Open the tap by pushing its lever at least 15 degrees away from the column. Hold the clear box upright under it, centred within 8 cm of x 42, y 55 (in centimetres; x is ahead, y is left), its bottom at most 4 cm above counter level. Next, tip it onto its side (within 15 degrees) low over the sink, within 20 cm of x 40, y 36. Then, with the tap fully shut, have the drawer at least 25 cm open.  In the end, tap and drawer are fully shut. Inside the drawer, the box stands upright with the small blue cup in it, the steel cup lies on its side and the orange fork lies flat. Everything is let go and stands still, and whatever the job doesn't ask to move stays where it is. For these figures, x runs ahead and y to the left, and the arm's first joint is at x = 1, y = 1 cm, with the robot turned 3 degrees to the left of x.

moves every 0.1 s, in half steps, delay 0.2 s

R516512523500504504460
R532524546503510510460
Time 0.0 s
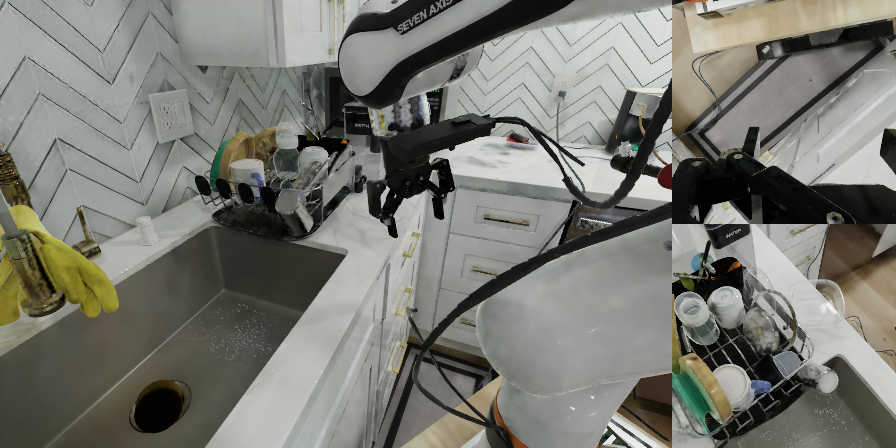C527 R537574382523597490409518464089e581486287

R545534567503514514460
R547532565503512512460
R552534570503510512460
R552534574505510512469
R556536582507512514479
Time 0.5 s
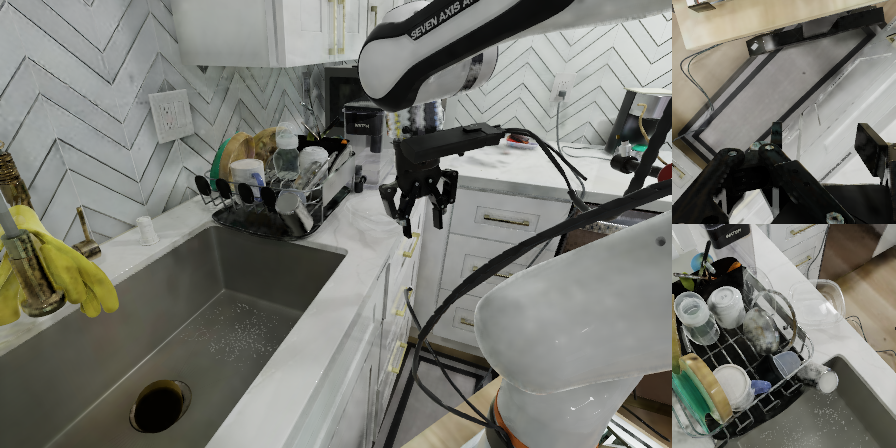C527 R541578389516598488405512470054e580485290

R549530568505508510488
R551532568505508510500
R552532572505510510500
R556534582507512512500
R550528572505510510500
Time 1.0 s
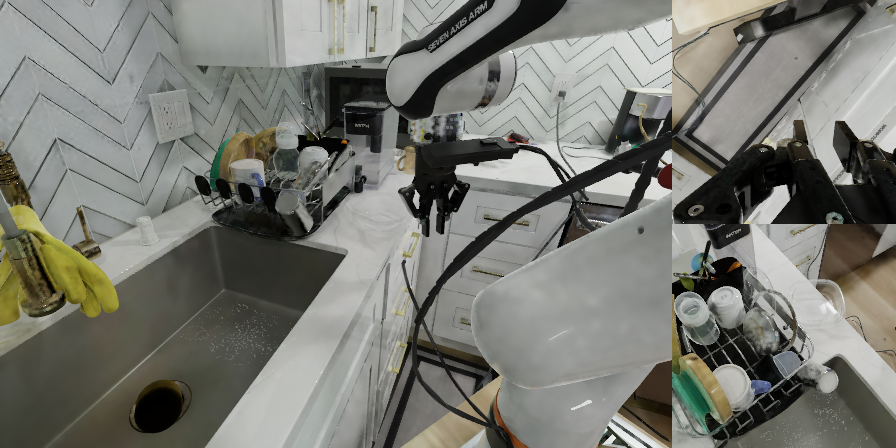C527 R549584400506599489402504478027e578482297

R550528574505510512500
R548528579505510512500
R551532586505512516500
R542526573503510514500
R544528577503512514500
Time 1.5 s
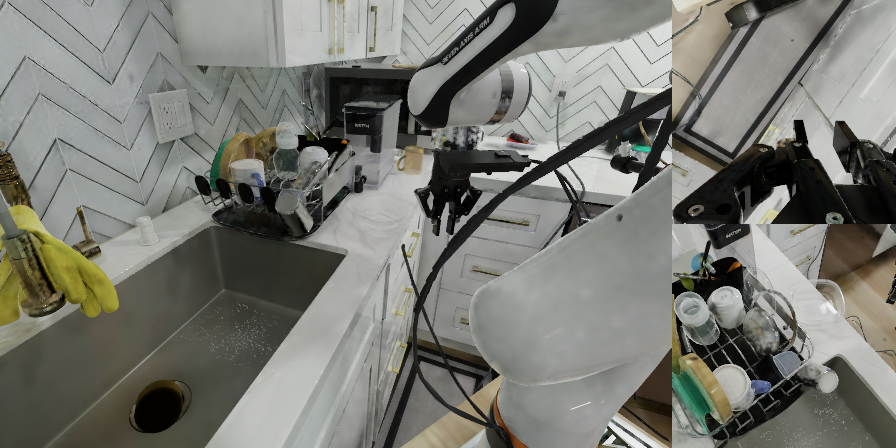C527 R558590411499600492401498486027e576480306

R544530581503512516500
R549534589505514516500
R544528575503510514500
R544532579505512514500
R542534583507514515500
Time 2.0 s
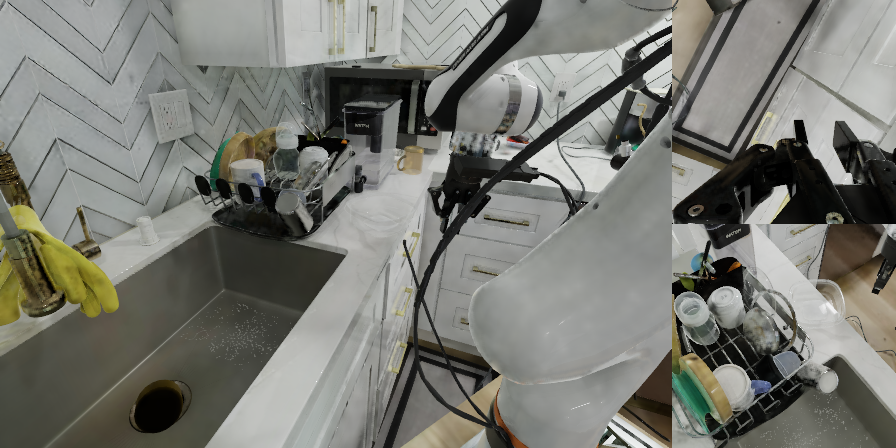C527 R565595423489599495401488494027e574478318

R545538591507514517500
R546544597509516517500
R544548601511518517500
R537548595511516515500
R531550596513518517500
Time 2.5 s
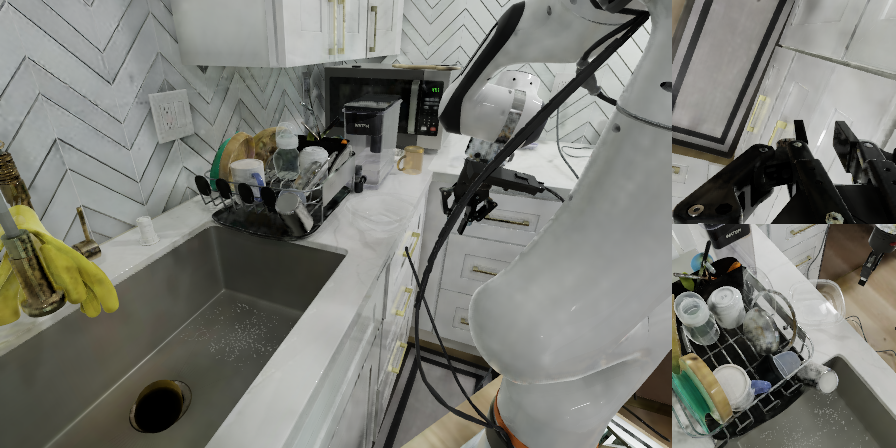C527 R572602435477597500403477504027e571479332

R530552598515520519500
R527548590513518517500
R525552590515520517500
R519554595517522519500
R515548585517518517500
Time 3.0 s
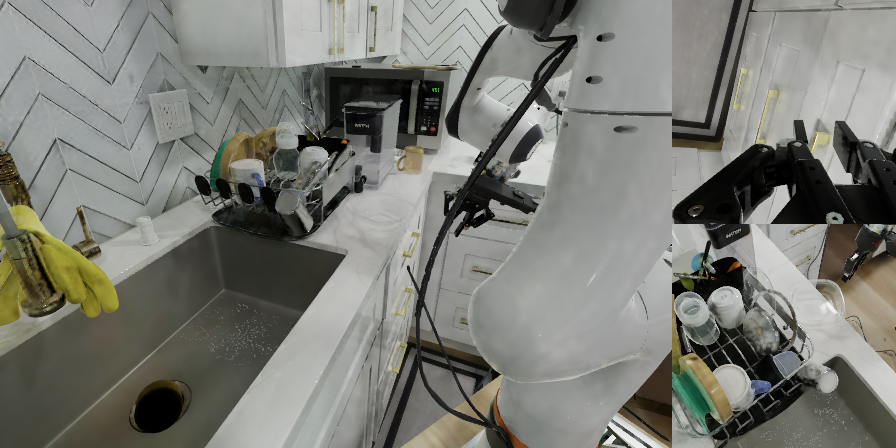C527 R575611449465593510408463515027e567483349

R507552586519520519500
R501554588524522520500
R498546578521520518500
R498552580521522518500
R496554585524524520500
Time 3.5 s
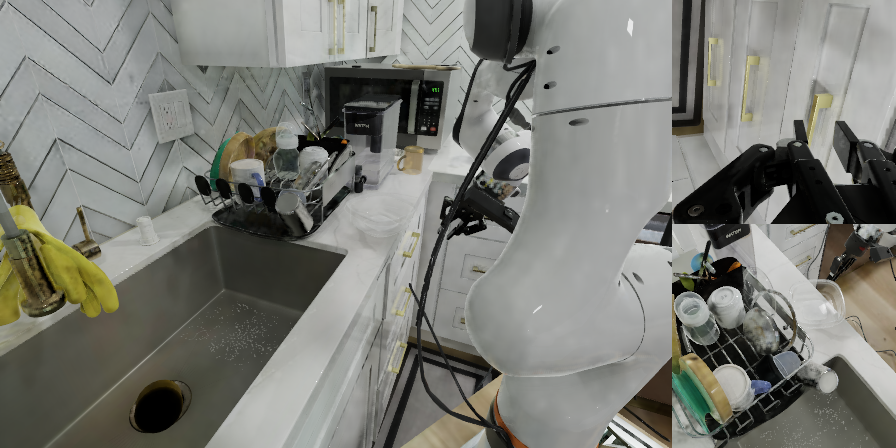C527 R574620462454585525417449522027e565490362

R498546578521522516500
R496552581521522516500
R492554583521522518500
R494544575519520517500
R489548569515514513500
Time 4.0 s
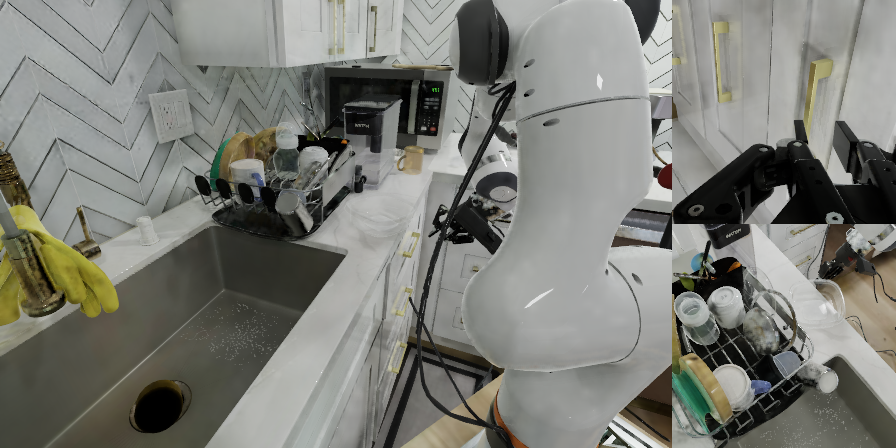C527 R572629474449575542428436527027e565497373

R485544563513510509500
R481538562511506507500
R486526549508504505500
R487522543506502504500
R491518539506502502500
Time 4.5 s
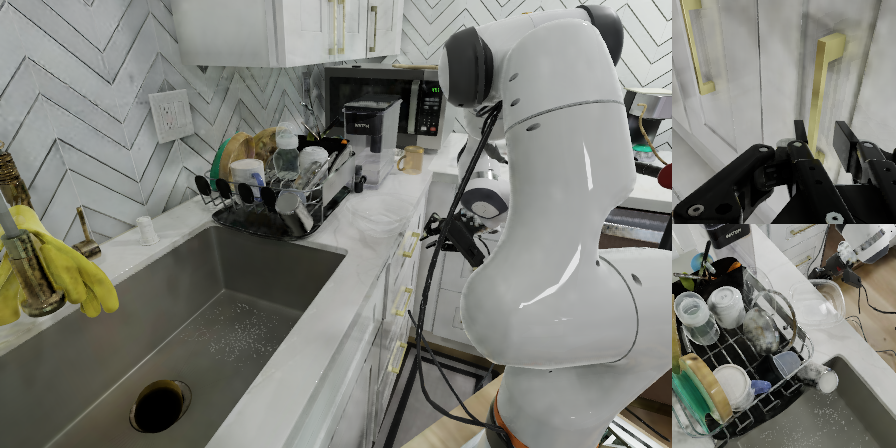C527 R568638483448569550435430529027e565505381

R493516535506502502500
R492514533506502502500
R494514529
R496514526
R496512526
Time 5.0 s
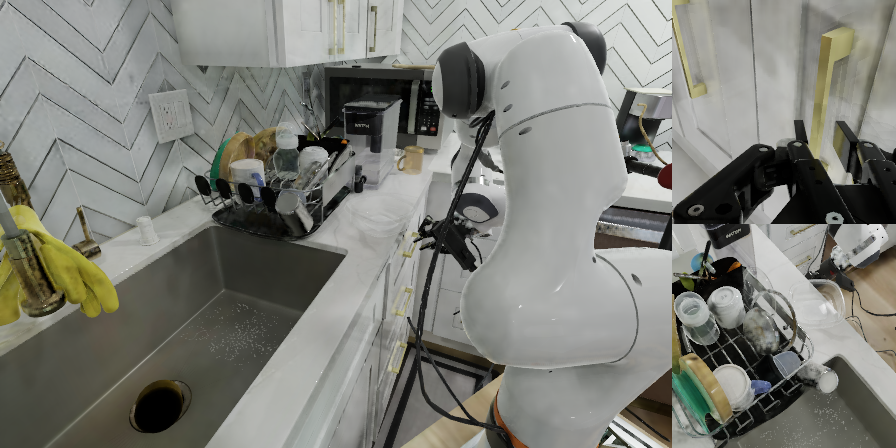C527 R565642487447568551436428529027e564509385

R496512526
R498510524
R502506520
R505502518
R507500515
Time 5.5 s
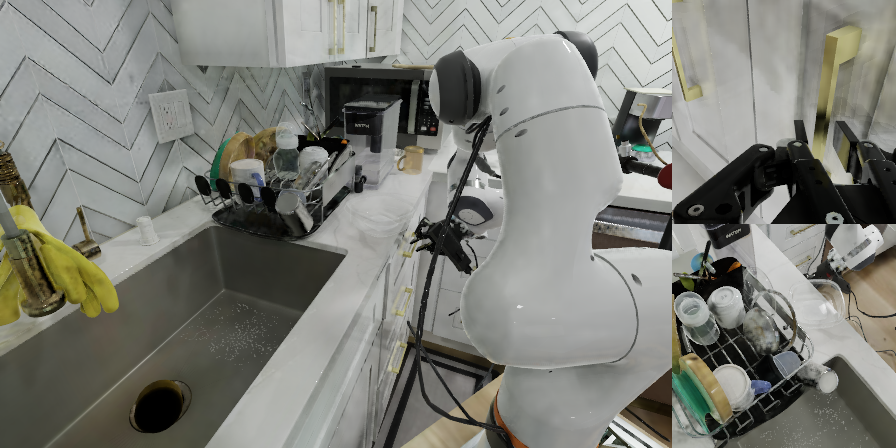C527 R563644489446567551437428529027e563512386

R507498515
R507498514
R507498512
R507500508
R504500504
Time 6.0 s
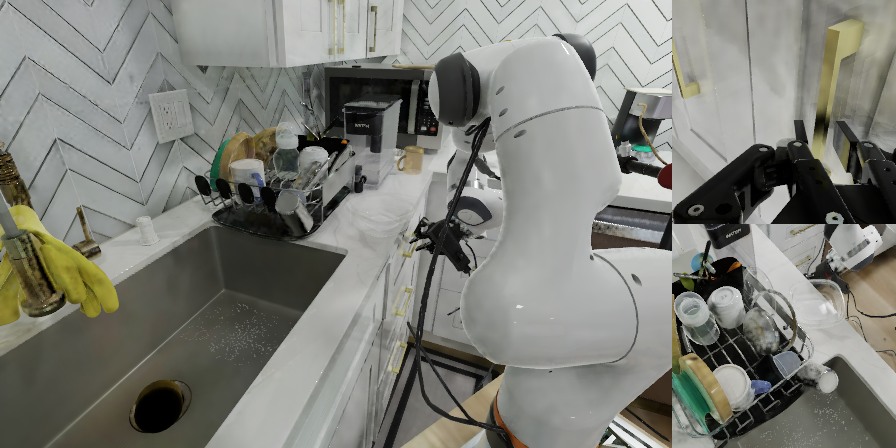C527 R563644490447567552437428528027e563512387

hold
hold
hold
R498500500500500500472
R498500500500500500472
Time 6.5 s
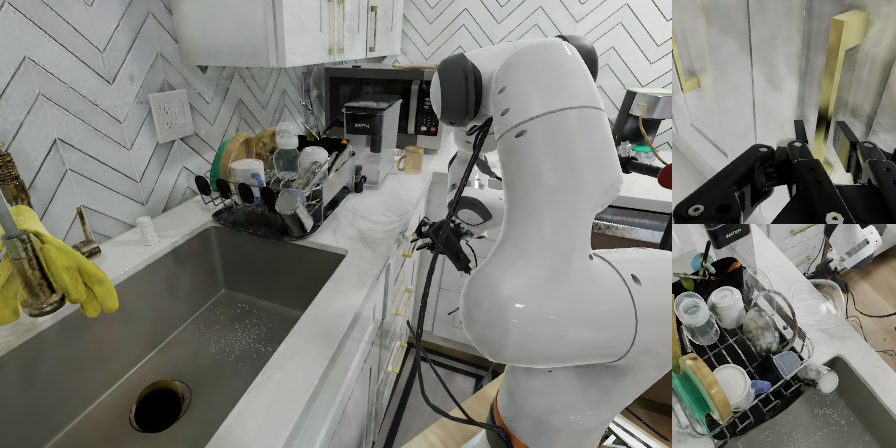C527 R564644491447566553437428528027e564513387

R500500500500500500474
R500500500500500500484
R502502498500500498489
R502502498500500498489
R502502498500500498489
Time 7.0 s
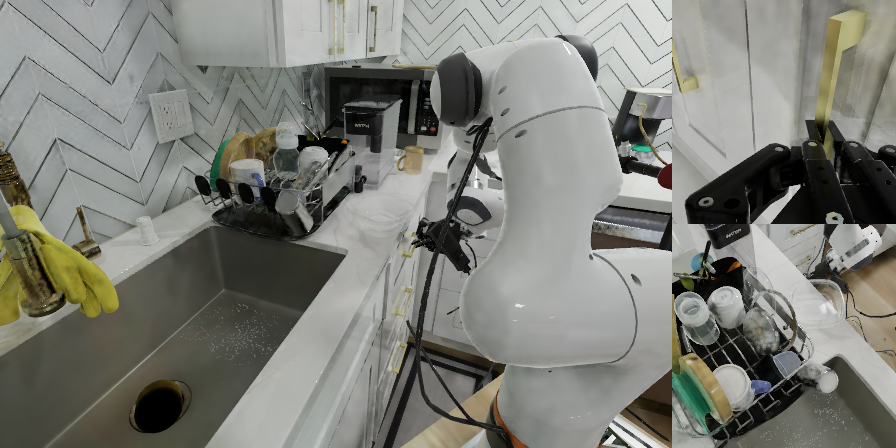C527 R563644491447566553437428527011e564513387

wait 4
R521502490
R541502481
R568502471500500496490
R597502458501502492490
R609502454501502492490
R624502446499504488490
R632502444499506486490
R628502444499506486490
R626502446499504486490
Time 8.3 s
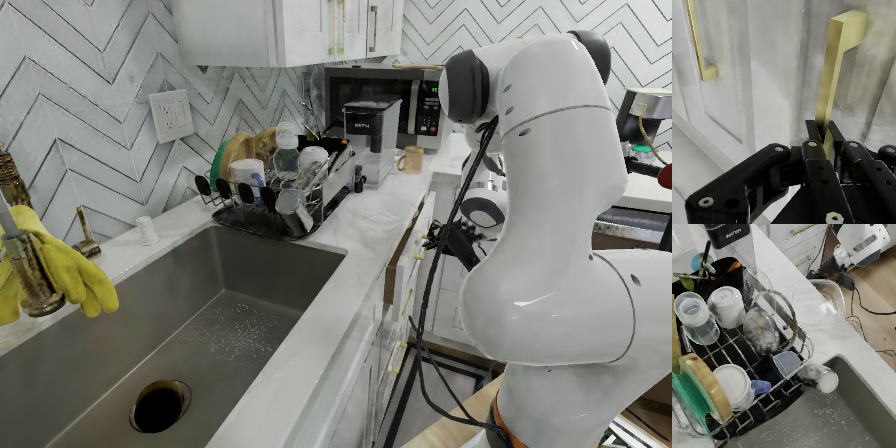C527 R573644487449566555436428527011e568511386

R624502446499504486490
R618502449499504486490
R616502449499504486490
R616502449499504488490
R613502451499504488490
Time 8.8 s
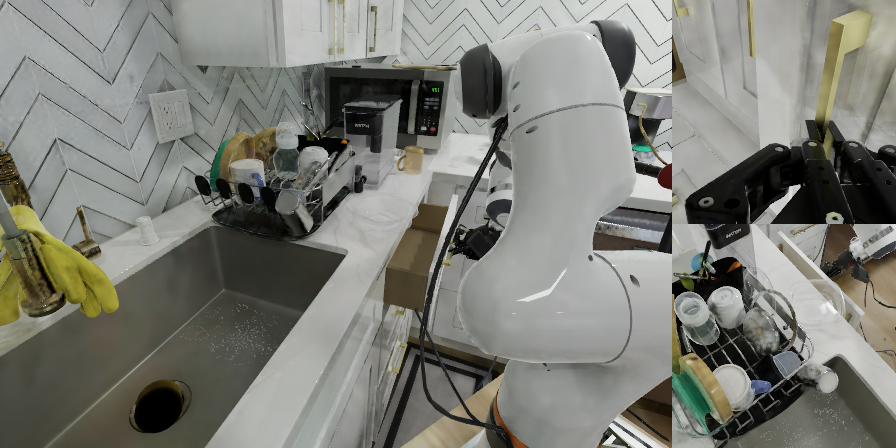C527 R591644480455569557432432529011e573509384

R614502449499504488490
R614502449499504488490
R609502452499502488490
R587502461499502490490
R576502466499500492490
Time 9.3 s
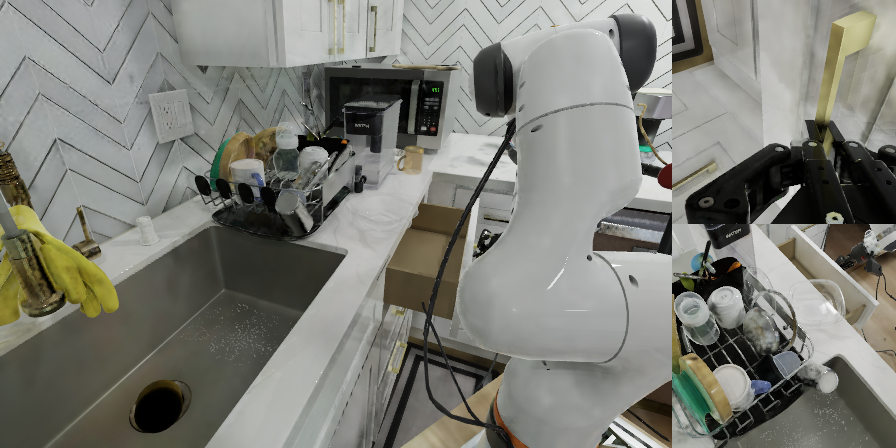C527 R608644473461571559429436530011e577508382

R562502471497500492490
R552502476498500494490
R546502478
R542502479
R541502481498498496490
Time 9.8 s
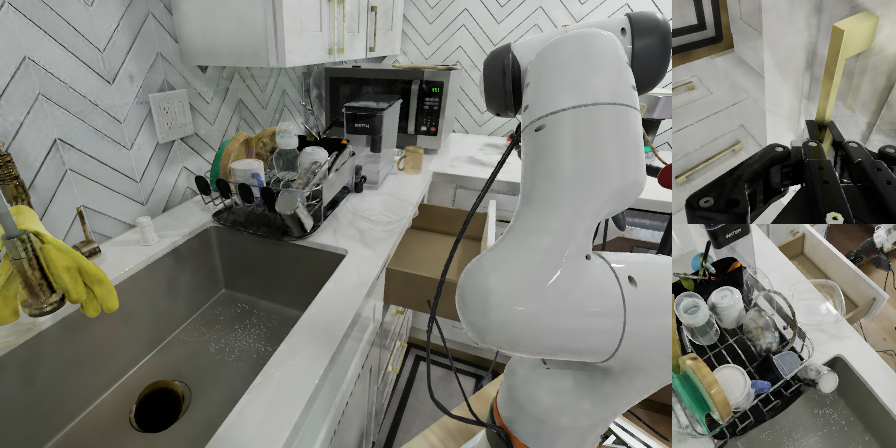C527 R619644469466572561427439531011e581508382

R539502481
R539502481
R539502481498498496490
R537502481
R531502484
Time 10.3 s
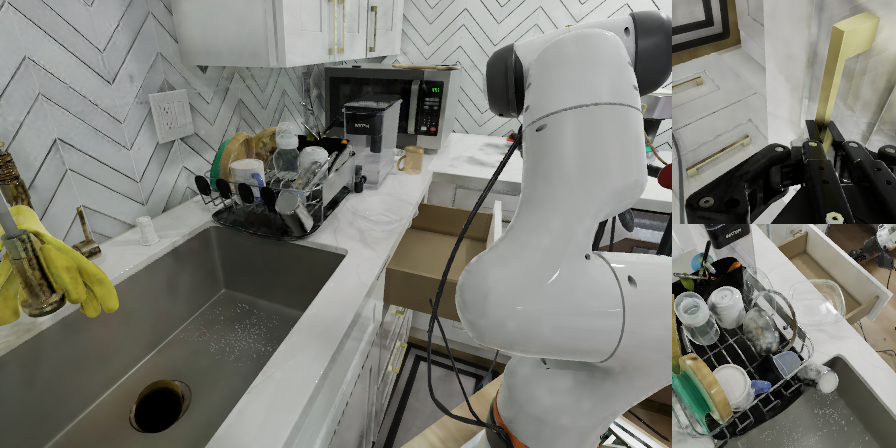C527 R623644467467572561427440532011e582508381

R525502486
R519502489
R517502491
R515502491
R512502493
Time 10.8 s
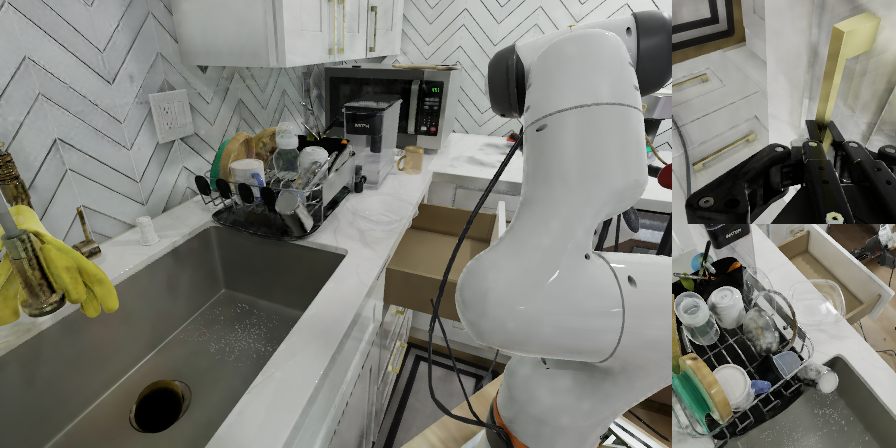C527 R626644466468573561426441532011e582508381

R506502494
hold
R494502498
R492502501
R490502501
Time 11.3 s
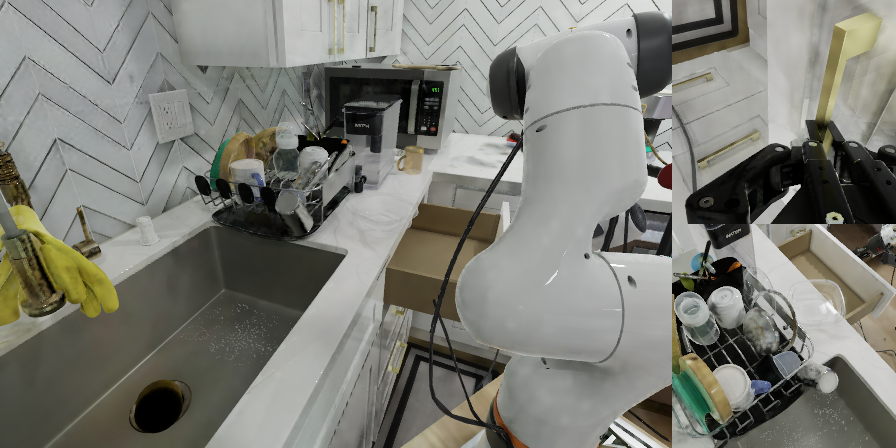C527 R628644465468573560425442531010e583509381

R490502501500500502515
R490502501500500502515
R492502501500500502515
R492500503500500502508
R492492507
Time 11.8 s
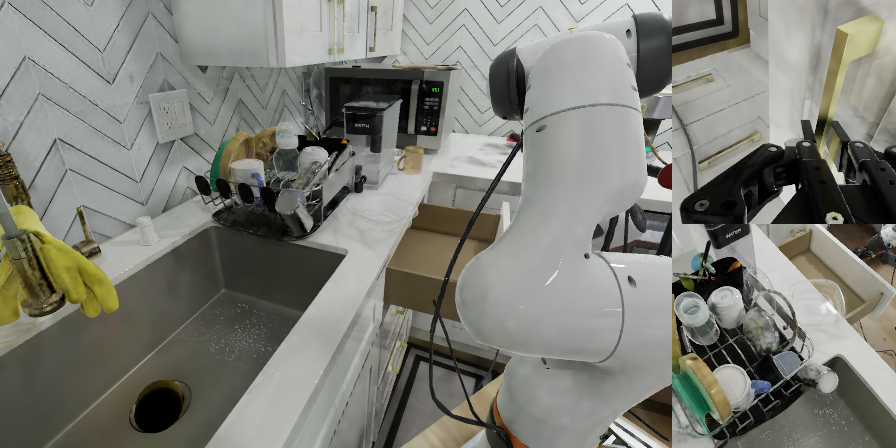C527 R628645464468574560425442532022e583509382

R493488509
R495488508
R494488506
R494490506
R494490506
R494490504
R497470490497502486500
R502450476492502471500
R503430462487502455500
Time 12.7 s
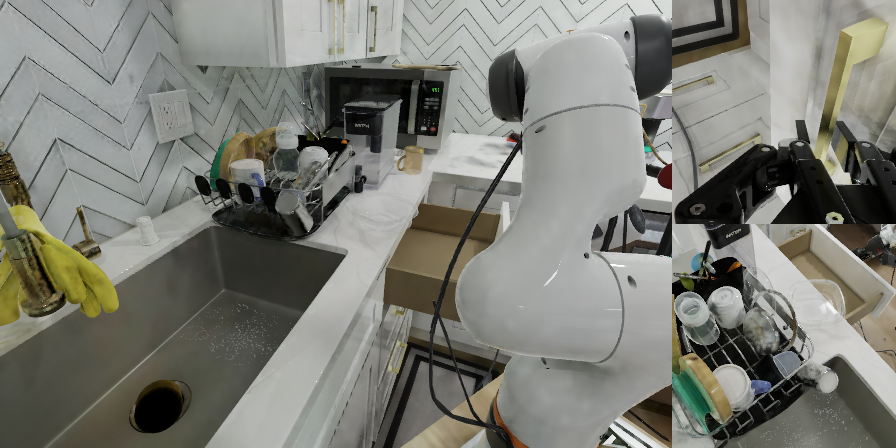C527 R628645465468574560425442532025e582508381

R504420446482502447500
R497418440476500448500
R491418438472500452500
R486422443469500456500
R488424447467500456500
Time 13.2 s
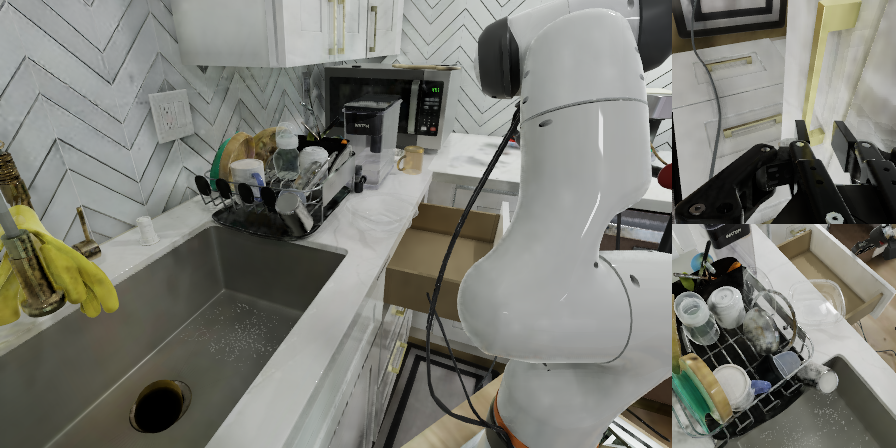C527 R630633462489584553413466536025e574499375

R486426453467500458500
R485428459467498462500
R462426475470494474510
R443424490475490488510
R414424507476486504508
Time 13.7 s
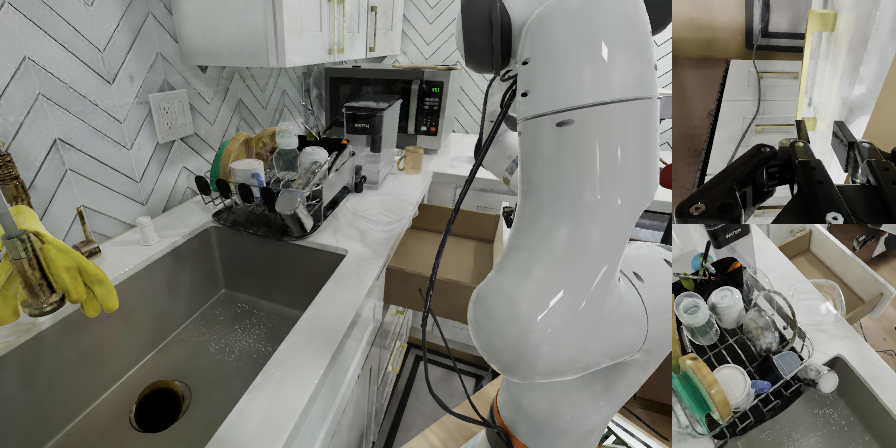C527 R627619458510594533407497537026e563491364

R401420520477482516500
R396414532479478520500
R395408540480478522500
R393408542481476519500
R391408544483476517500
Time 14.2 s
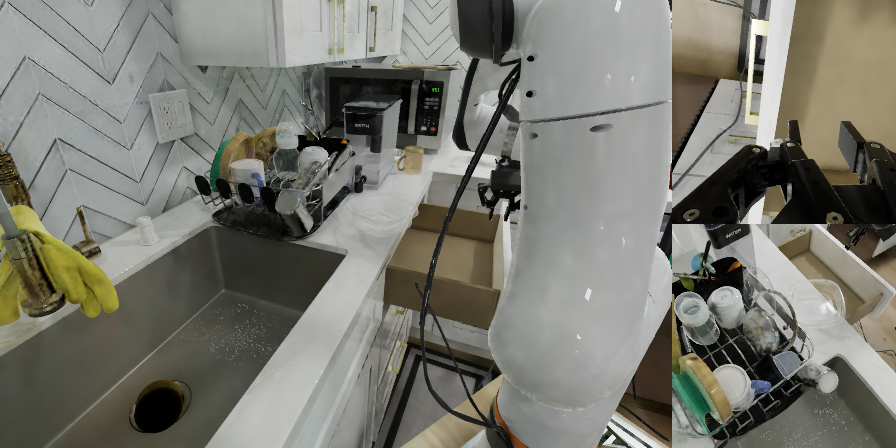C527 R608605462504598519404499526035e559486356

R387412545487476511500
R383414545489476509500
R381416545492476505500
R381418543494476500500
R383418543498476496500
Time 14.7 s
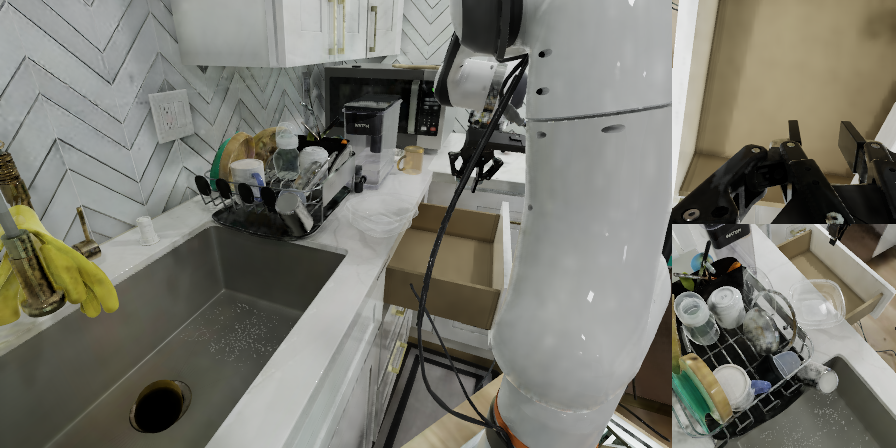C527 R586588471492599511401490512035e558486354

R383420541500476494500
R381422541501476492500
R381422541503476492500
R381422541503478490500
R383424543503478490500
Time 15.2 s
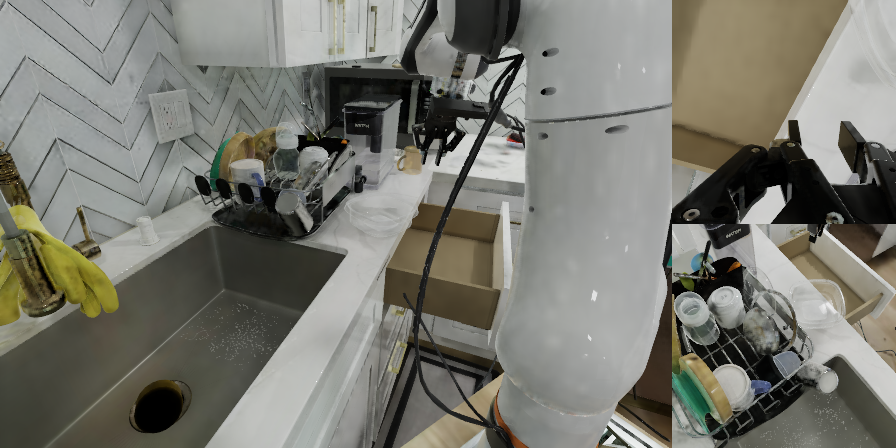C527 R562572479491599510400491497035e554486354

R383428547503478488500
R384432551505476488500
R396450552503478486500
R406466551503482488500
R419480548501484488500
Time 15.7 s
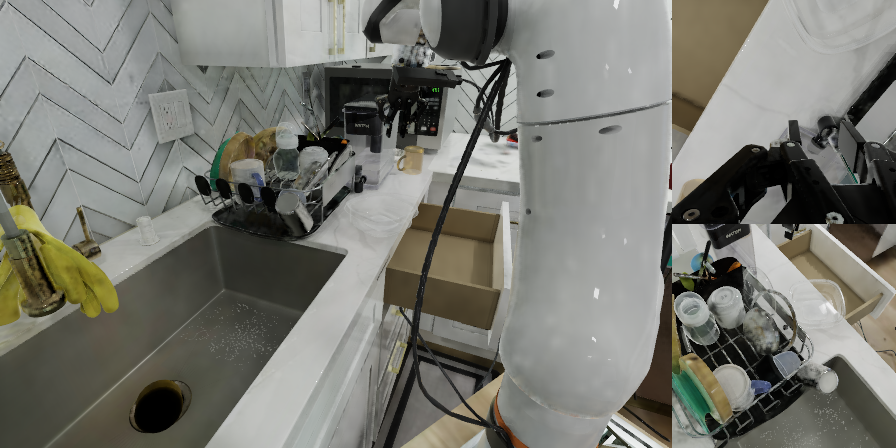C527 R539555485491599514402494482035e550488356

R422498554499486490500
R422510556499488492500
R424518560498490496500
R444522548498492498500
R451524546498492500500
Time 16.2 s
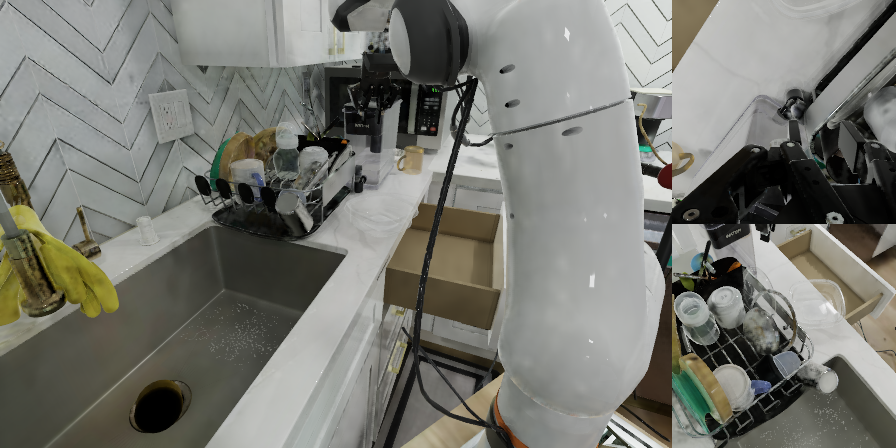C527 R523550492496599515404500473035e543494362

R455524540498494500500
R455522536496494502500
R458522533496494502500
R462522531498494502500
R466524527498494502500
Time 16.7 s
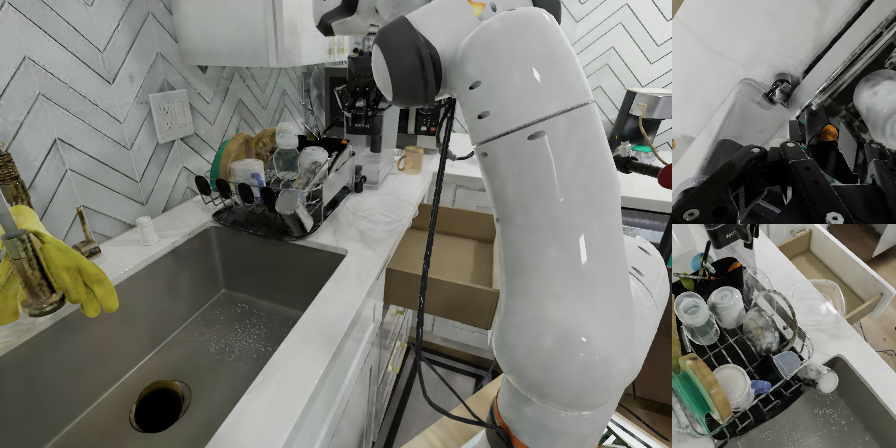C527 R516551497496599515404501471035e539500369

R468522523498494502500
R467522521496494502500
R467520521496494502500
R471520520496496502500
R475520516
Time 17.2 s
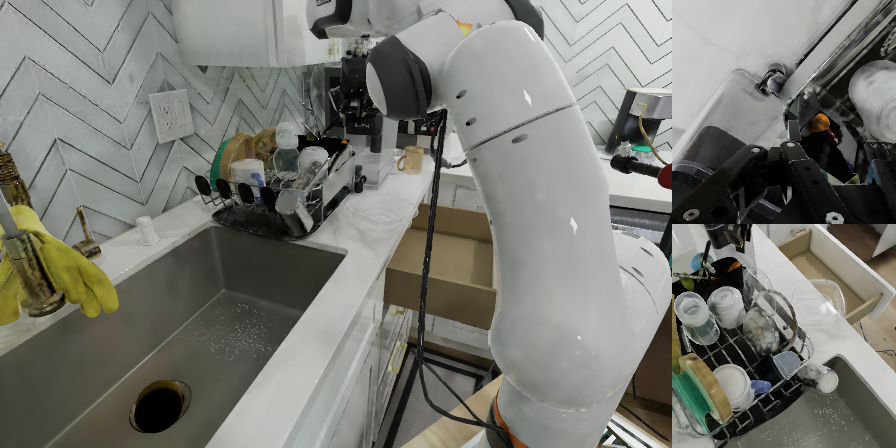C527 R512552500497599515405502469035e538504373

R479520514
R481518510
R483518507498496504500
R483518507498496504500
R482518505498496504500
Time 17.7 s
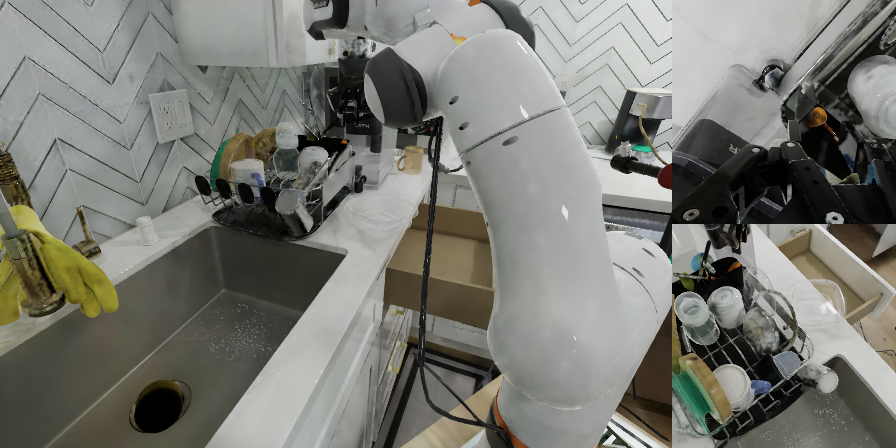C527 R511553502497599515405502469035e537507376

R486516507
R492512507
R496506504
hold
hold
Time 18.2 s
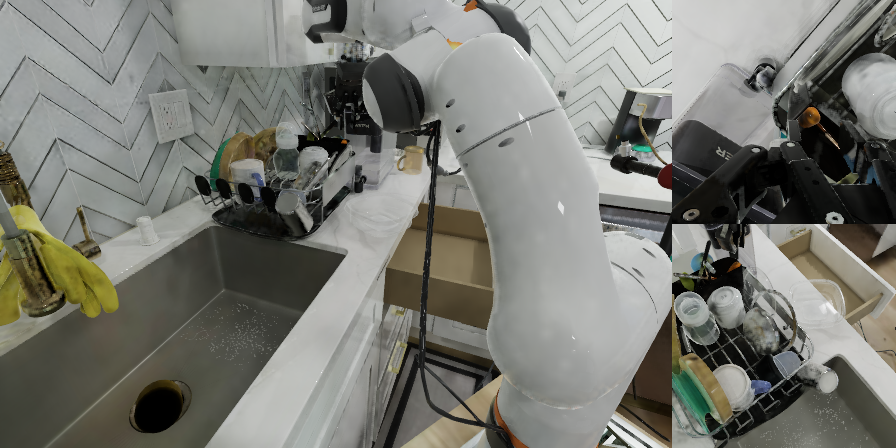C527 R509555502496599514405500469035e537508377

R502496498
R502496498
hold
hold
hold
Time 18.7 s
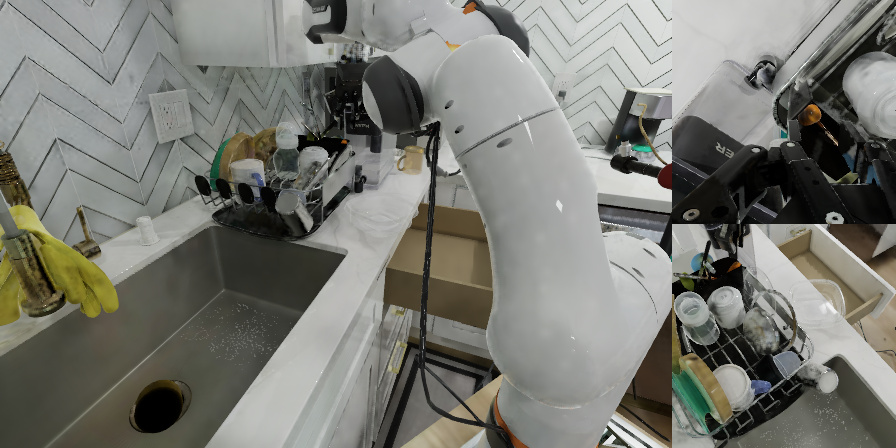C527 R509555503496599514406500467035e537509377

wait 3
R500516498
R498528500
R498538500
R496540504
R495538508
R495534508
R495530510
R495524508
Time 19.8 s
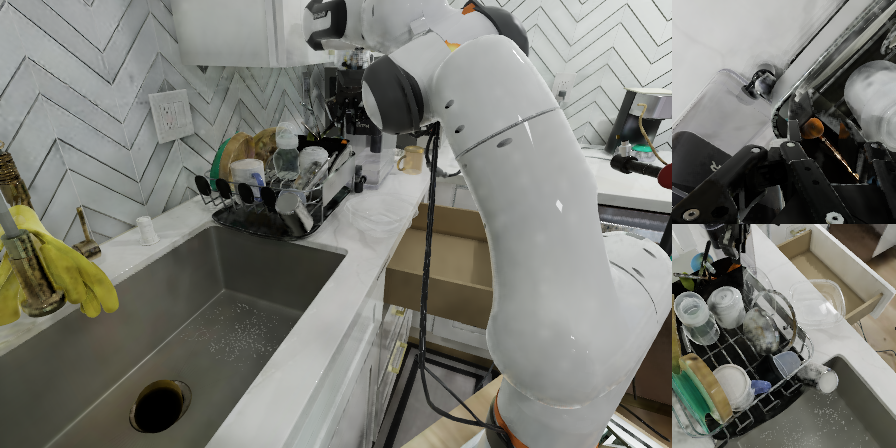C527 R509560502495599512406499467035e537509377

R495524508
R493524511
R493522509
R495518508
R495514508
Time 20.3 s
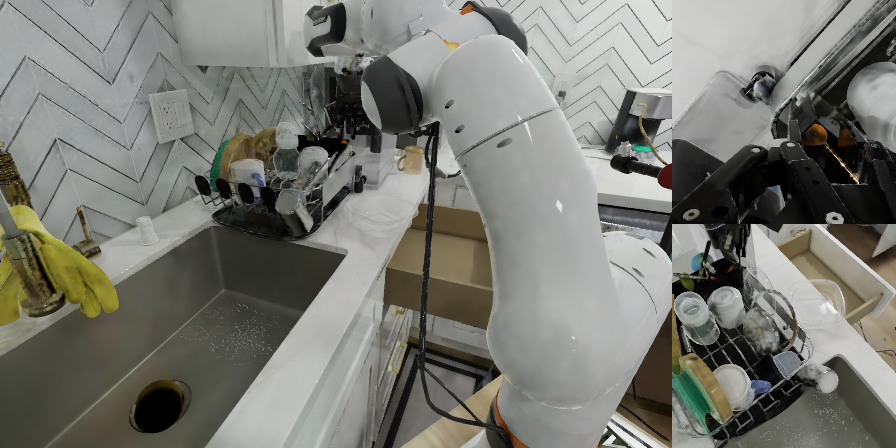C527 R509563502495599512406499467035e536509377

R497512508
R495510508
R496510506
R500506502
hold
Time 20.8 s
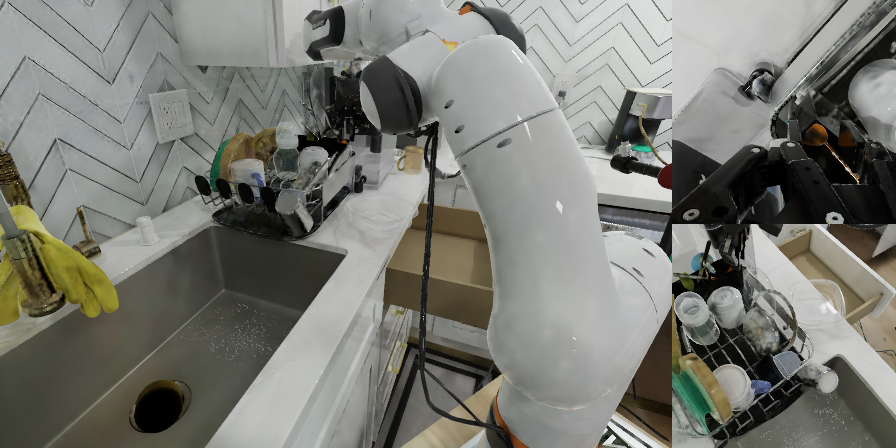C527 R508565503495599513406499467035e536509377

R506496500
R506494498
R504494498
R502496496
R502498496
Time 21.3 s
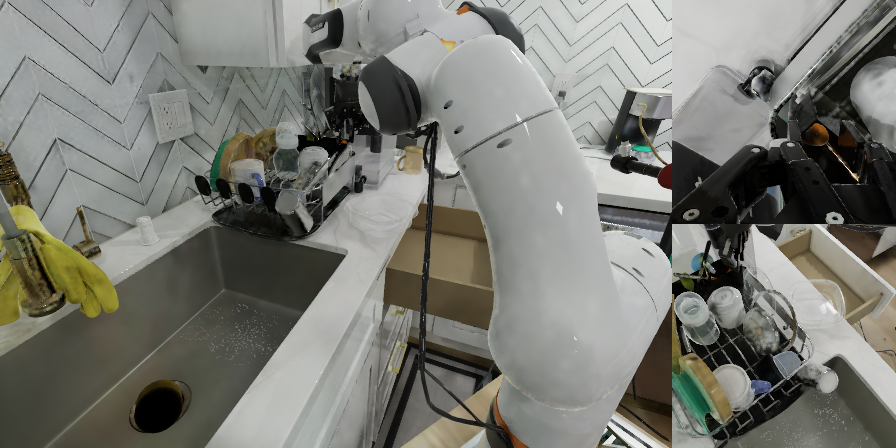C527 R508565504495599514405500467035e535509377

R502498496
hold
hold
R502500500498500500464
R502502500498500500464
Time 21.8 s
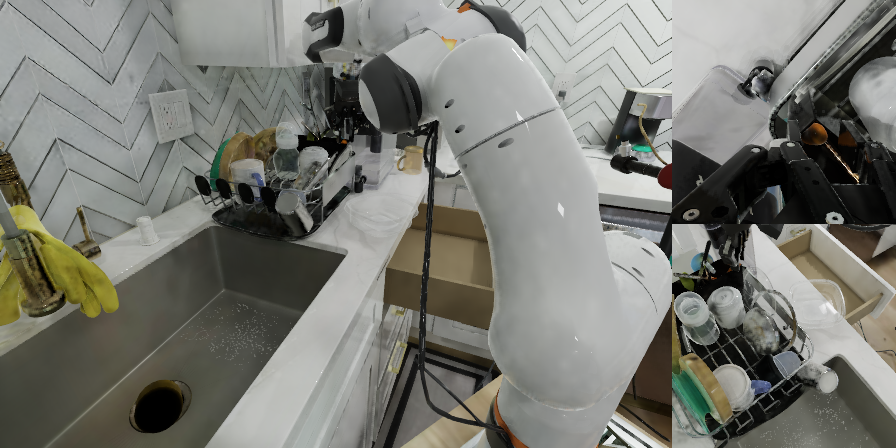C527 R508565504495599514405500467035e536509376

R502502500498500500466
R502502500498500500476
R502502500498500500485
R502502500498500500487
R502502500498500500487
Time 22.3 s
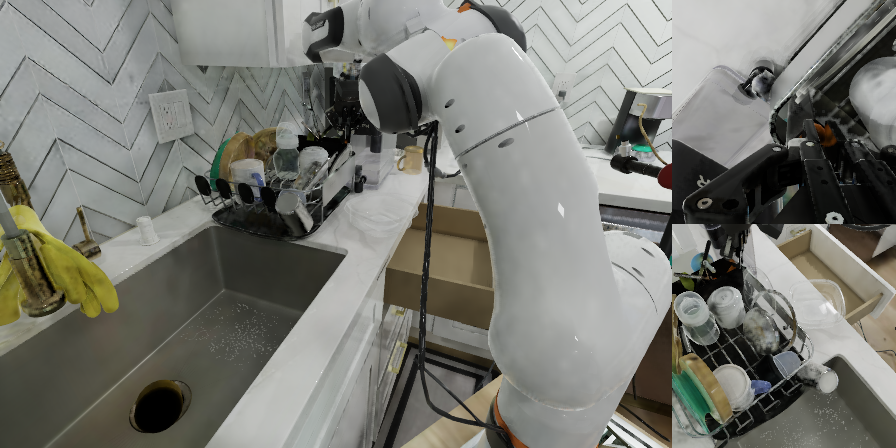C527 R508565504495599514406500467013e536509376

R502502500498500500487
hold
hold
hold
hold
hold
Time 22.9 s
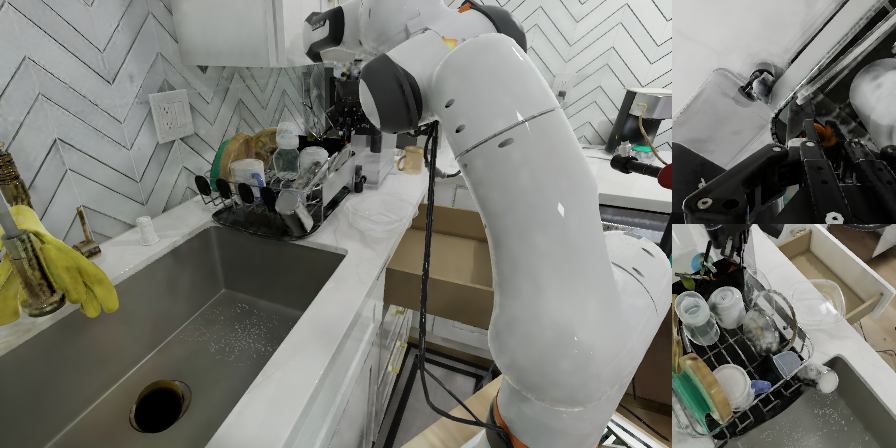C527 R508565503495599513405500467013e536509376

hold
hold
hold
hold
hold
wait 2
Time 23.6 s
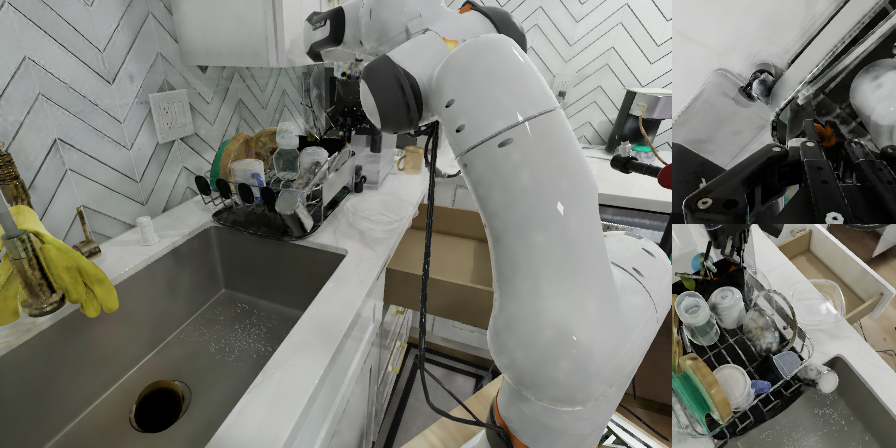C527 R508565503495599513406499467013e536509377

hold
R501482492
R505466482
R511436463
R520408442
R524386424
R525378410
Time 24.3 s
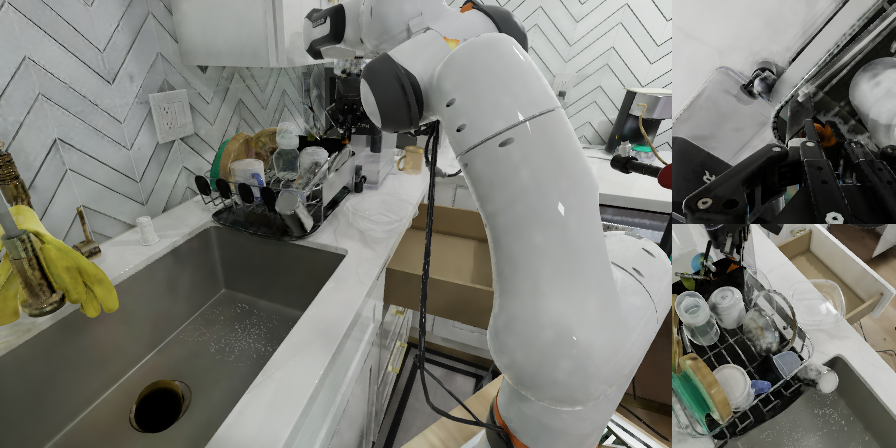C527 R509562503495599514406500467013e537507376

R531390401
R539406401
R559446411498504504490
R576482422498504504490
R587508431500504506490
